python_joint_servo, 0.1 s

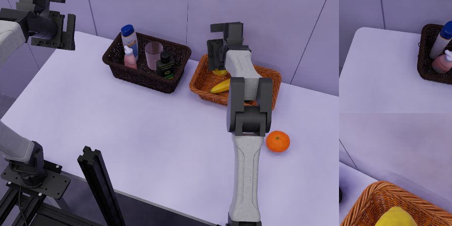R joints 18 140 117 -20 -7 -6, 580 -89 94, 64 35 -68, 47 -88 -1, 53. L joints 9 76 72 -41 0 0, 341 359 255, 69 12 -71, 17 -99 0, 72. Camera -271 -223 982, 55 21 -81, 35 -94 -1
right.servo_j([0.322, 2.444, 2.034, -0.344, -0.120, -0.106])
right.gripper.move(0.053)
left.servo_j([0.165, 1.330, 1.253, -0.717, -0.002, 0.000])
left.gripper.move(0.072)

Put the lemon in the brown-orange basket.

right.servo_j([0.325, 2.490, 2.004, -0.270, -0.138, -0.132])
right.gripper.move(0.012)
left.gripper.move(0.074)
